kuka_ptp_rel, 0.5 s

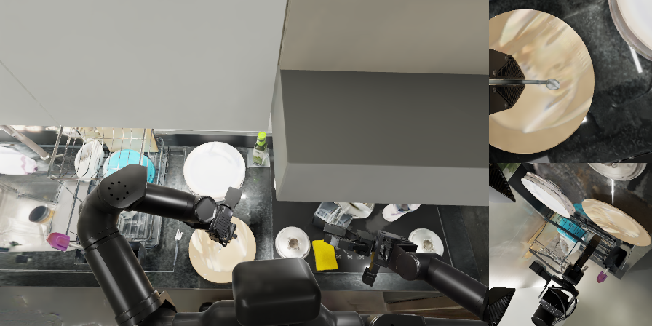R joints -97 -94 141 -113 80 0 -54, 294 -212 215, 31 95 -8, -52 24 82, 98. L joints 66 150 39 -123 155 15 46, 297 111 97, 1 0 -100, -36 -93 0, 6. Camera 36 54 1279, 43 -1 -90, -1 -100 1

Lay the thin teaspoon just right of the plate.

L: PTP_REL {A1 9.54, A2 6.37, A3 7.88, A4 1.73, A5 7.84, A6 -13.94, A7 7.54}
L: GRIP(0.0)
